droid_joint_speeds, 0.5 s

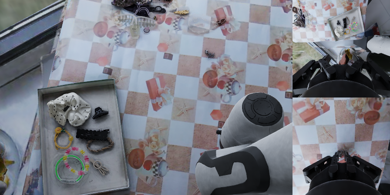R joints -2 5 11 -169 -11 171 67, 296 -251 24, -6 -2 -100, -100 5 5, 19. L joints -1 -41 -1 -152 0 113 45, 335 300 328, 3 1 -100, -100 4 -2, 85. Camera 86 -73 952, 34 5 -94, 14 -99 0

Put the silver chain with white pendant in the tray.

[-0.01, -0.34, 0.22, -0.03, 0.48, -0.31, -0.27, 1.00, 0.00, 0.00, 0.00, 0.00, 0.00, 0.00, 0.00, 0.00]
